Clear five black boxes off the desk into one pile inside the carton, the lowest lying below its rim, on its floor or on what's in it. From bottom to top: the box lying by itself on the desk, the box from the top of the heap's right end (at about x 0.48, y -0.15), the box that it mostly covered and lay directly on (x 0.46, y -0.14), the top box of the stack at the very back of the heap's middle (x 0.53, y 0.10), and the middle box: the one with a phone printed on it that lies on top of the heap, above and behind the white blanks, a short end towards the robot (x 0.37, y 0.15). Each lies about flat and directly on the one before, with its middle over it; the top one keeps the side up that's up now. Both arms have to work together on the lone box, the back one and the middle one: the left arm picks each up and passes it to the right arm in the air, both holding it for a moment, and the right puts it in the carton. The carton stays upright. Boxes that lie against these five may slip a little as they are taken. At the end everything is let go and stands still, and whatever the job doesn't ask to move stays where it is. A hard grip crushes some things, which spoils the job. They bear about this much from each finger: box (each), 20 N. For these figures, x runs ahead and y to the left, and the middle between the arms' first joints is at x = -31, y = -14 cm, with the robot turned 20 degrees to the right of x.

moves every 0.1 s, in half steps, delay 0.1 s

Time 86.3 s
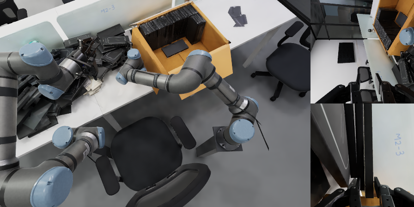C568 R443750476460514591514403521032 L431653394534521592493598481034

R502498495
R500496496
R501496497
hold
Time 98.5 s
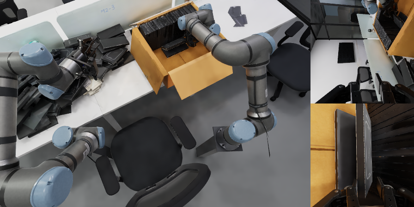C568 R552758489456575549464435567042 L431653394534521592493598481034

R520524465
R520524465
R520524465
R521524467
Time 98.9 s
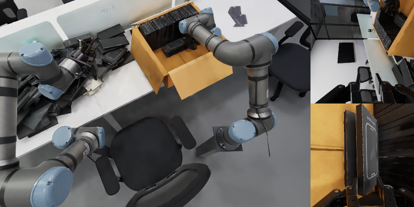C568 R554761485456575549464435567042 L431653394534521592493598481034

R521522467
R518514470
R516506476
R513476470
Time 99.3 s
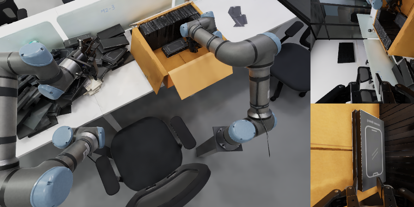C568 R556764481456575549464435567042 L431653394534521592493598481034

R513448466
R491412454
R468382442
R445362434
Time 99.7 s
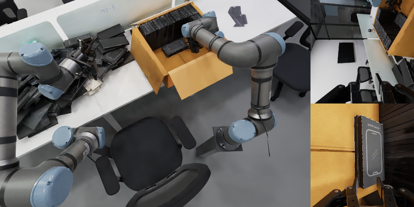C568 R556757477456575549464435567042 L431653394534521592493598481034

R429350428
R443382444
R438380444
R434374444
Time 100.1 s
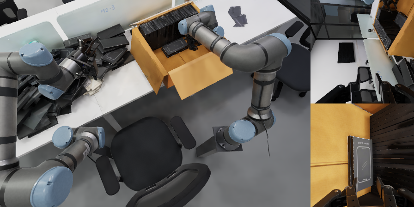C568 R548741470456575549463435567042 L431653394534521592493598481034

R421362439503502503500
R410354434505502502500
R429386448505502502500
R419388450508506503500
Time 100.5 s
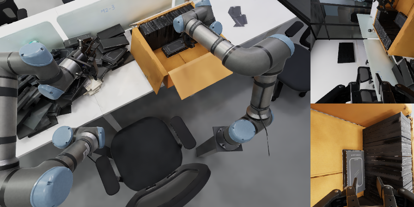C568 R539726463456575550464434566042 L431653394534521592493598481034

R409388450511510504500
R391382449514514507500
R375378448517518510500
R402404460515514509500
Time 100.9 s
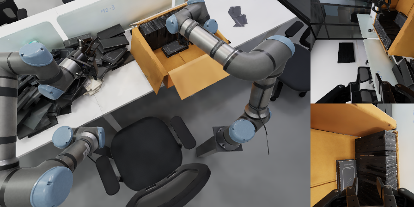C568 R527713457457571555468431565042 L431653394534521592493598481034

R397404460516516511500
R390402458517518510500
R378394455520520511500
R367386451521522513500
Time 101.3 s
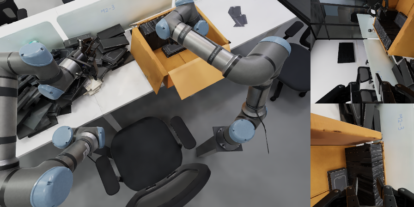C568 R514701452458566563475425562042 L431653394534521592493598481034

R396408462517516510485
R393406459517516510485
R390406458517518510485
R378398455520520511490
